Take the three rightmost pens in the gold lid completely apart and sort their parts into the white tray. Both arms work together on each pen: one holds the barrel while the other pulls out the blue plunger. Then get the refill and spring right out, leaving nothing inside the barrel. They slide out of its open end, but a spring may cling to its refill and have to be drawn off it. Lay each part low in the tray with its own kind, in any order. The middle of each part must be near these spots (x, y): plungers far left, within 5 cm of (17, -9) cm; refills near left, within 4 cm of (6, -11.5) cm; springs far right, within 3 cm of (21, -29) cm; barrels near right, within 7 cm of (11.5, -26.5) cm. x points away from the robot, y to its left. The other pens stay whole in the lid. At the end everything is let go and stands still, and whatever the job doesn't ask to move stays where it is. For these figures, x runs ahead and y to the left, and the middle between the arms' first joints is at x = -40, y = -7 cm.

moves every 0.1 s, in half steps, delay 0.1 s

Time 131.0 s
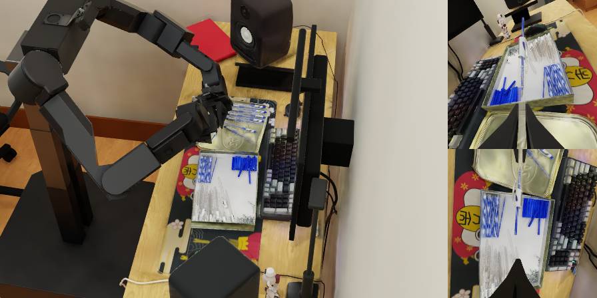C547 R492887613534592520594465501000e426859552 L499910652513527405407537498008e447871753

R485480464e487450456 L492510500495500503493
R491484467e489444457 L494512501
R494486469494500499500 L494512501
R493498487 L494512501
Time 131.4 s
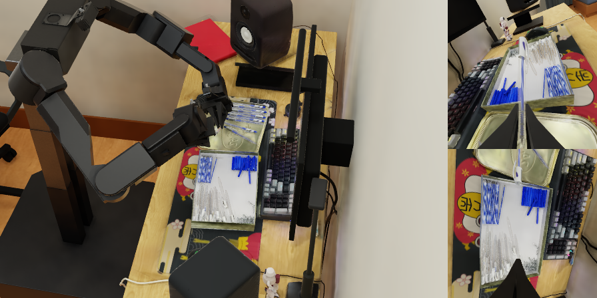C547 R491884608535592520593464502000e424851546 L499910652512525404407536497008e446872752

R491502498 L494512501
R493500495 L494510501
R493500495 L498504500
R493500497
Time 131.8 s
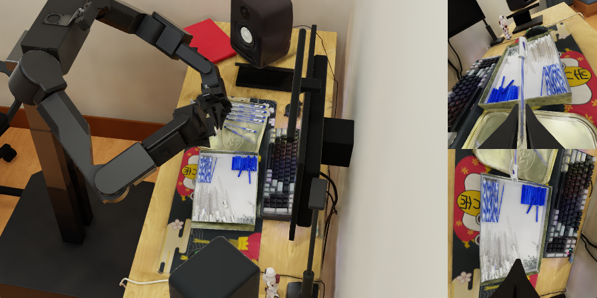C547 R491884609534592520594465502000e424850545 L499911652512525404406535497008e446873752

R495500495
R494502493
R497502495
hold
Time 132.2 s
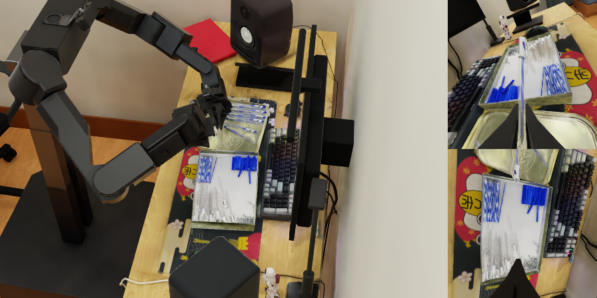C547 R490884608534592520594465502000e424850544 L499911652512525404406535497008e445873752

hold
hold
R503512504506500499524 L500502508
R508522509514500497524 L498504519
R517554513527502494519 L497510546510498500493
